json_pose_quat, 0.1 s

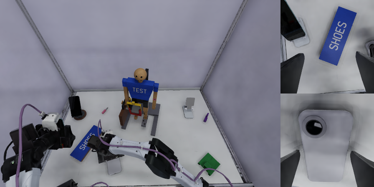R 188 145 22, 30 9 -95, 28 -96 0, 90. L 219 353 232, 80 -5 -59, -6 -100 0, 90. Camera -79 -18 836, 69 -1 -72, -2 -100 0
{"right": {"position": [0.188, 0.145, 0.022], "rotation": [0.025, -0.977, -0.138, -0.158], "gripper": 0.090}, "left": {"position": [0.219, 0.353, 0.232], "rotation": [0.015, 0.892, -0.025, 0.451], "gripper": 0.090}}

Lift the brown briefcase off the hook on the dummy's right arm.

{"right": {"position": [0.187, 0.143, 0.047], "rotation": [0.023, -0.978, -0.140, -0.155]}, "left": {"position": [0.218, 0.354, 0.232]}}
